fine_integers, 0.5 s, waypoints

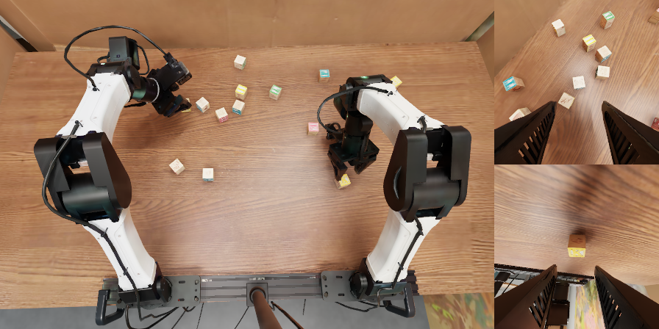R 281 -245 69, -47 -9 -88, 25 -97 -3, 55. L 504 205 112, 34 -50 -80, -83 -56 -1, 61. Camera 66 33 790, 32 -1 -95, -3 -100 0
28105,-24485,6943,29897,3946,-7687,5514,50372,20455,11212,24044,-12869,8149,6096

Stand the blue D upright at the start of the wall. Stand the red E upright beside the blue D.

27648,-24710,6509,29443,3889,-7969,5616,53805,21701,8714,21840,-15317,7781,6162
